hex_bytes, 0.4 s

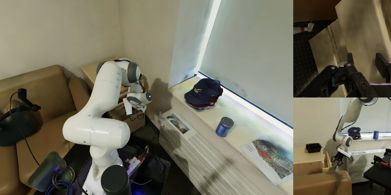R -187 1073 952, -60 74 29, -26 -53 81, 40. Camera 938, 0 70 72, 100 0 0

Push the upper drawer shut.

8169068BD8068007F68B6
